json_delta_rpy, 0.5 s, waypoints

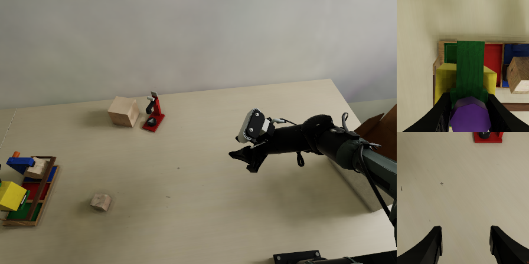R 316 -171 187, 36 60 -72, 87 -49 2, 49. L 257 462 179, 5 25 -97, 99 -11 2, 32. Camera 4 -34 723, 57 -5 -82, -9 -100 0

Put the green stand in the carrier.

{"right": {"position": {"x": -0.3, "y": 4.7, "z": 4.5}, "rotation": {"roll": 1.0, "pitch": 0.0, "yaw": 1.0}, "grip": 0.50}, "left": {"position": {"x": -4.6, "y": 8.4, "z": -44.2}, "rotation": {"roll": -2.3, "pitch": 3.8, "yaw": 0.1}, "grip": 0.18}}
